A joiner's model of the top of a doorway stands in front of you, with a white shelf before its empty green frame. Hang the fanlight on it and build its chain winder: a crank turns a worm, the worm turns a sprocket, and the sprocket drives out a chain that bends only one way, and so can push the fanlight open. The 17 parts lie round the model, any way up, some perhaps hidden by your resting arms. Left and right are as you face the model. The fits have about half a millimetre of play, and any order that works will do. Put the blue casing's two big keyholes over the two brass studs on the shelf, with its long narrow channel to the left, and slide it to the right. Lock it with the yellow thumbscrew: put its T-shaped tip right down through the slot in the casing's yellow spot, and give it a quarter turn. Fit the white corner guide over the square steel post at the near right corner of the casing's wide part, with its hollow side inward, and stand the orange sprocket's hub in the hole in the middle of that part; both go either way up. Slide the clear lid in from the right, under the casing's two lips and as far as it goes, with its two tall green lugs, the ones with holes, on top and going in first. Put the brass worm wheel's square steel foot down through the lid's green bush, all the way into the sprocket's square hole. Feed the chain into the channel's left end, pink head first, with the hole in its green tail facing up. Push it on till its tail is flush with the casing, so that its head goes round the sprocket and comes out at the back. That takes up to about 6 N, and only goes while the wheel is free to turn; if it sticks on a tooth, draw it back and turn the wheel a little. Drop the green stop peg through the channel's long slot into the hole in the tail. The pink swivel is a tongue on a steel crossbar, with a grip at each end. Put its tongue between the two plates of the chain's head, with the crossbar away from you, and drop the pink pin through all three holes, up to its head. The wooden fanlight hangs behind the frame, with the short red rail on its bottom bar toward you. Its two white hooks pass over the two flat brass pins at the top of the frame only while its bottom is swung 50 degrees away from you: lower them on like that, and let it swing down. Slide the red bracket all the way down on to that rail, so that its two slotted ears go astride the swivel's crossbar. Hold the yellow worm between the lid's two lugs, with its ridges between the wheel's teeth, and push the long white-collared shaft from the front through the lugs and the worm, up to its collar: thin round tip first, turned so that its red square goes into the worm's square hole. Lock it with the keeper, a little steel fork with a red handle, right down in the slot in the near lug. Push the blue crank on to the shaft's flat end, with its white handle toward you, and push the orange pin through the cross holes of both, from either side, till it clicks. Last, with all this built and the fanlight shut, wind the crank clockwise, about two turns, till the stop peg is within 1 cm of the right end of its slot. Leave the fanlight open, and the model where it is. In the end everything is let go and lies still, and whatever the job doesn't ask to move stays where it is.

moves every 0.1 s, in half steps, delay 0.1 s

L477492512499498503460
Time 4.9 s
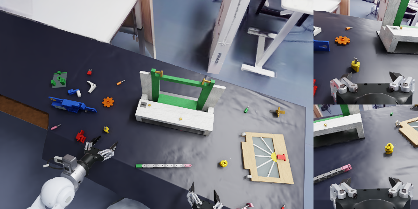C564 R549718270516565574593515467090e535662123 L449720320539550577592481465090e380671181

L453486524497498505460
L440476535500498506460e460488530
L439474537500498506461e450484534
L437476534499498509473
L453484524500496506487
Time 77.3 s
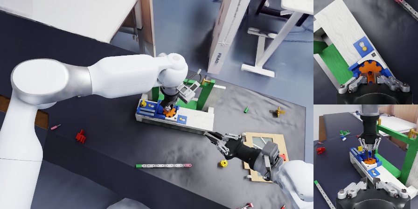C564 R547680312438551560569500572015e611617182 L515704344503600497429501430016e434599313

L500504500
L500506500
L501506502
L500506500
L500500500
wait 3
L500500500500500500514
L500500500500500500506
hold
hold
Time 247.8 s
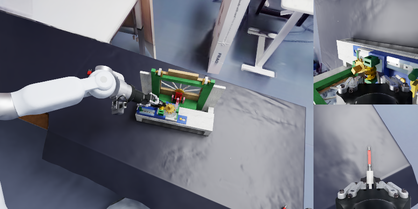C564 R616723238518597516566500425016e597603147 L509698348570571504429569515028e380616302

R434456550511492515490
R405470568516488522490e509490514
R389476577519484525490e515490525
R390480573517484524490
R387480572517486524490
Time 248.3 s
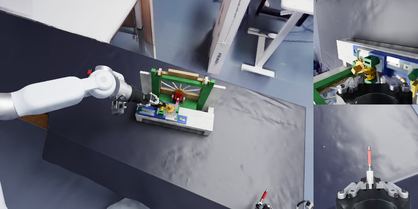C564 R595714253499596529571521433016e597602148 L509698348570571504429569515028e380616302

R386478574519486525490
R388476576519484525490
R390478573517484526490
R390478573517486526490e529522554
R389480571517486526490
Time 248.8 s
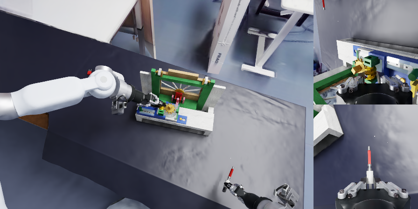C564 R566708272473586543571548448016e603608157 L509698348570571504429569515028e380616302

R391480571517486526490
R393480570515486527490
R391480571515486527490
R391482571517486524490
R393484570517486524490
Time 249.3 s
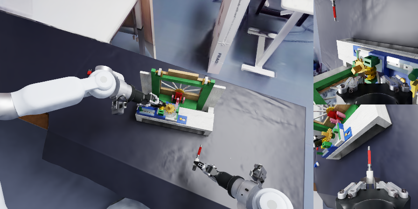C564 R536701292448569550562571467016e609619175 L509698348570571504429569515028e380616302

R393484570517486526490
R393484570515486527490e496582582
R395486569515486525490e485590581
R412484565513490521490
R430492555510492516490
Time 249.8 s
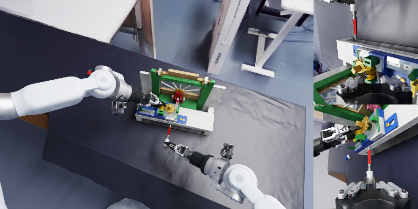C564 R508696310427546551546588486016e609636196 L509698348570571504429569515028e380616302

R460502537507496508490
R484508520
R495508510
R494506508
R499504503
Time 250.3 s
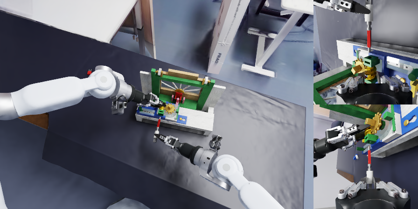C564 R499695317424540551541591491016e606643205 L509698348570571504429569515028e380616302

R500504500
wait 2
R502502506
R504502511498500501490
R501500510
R502498512
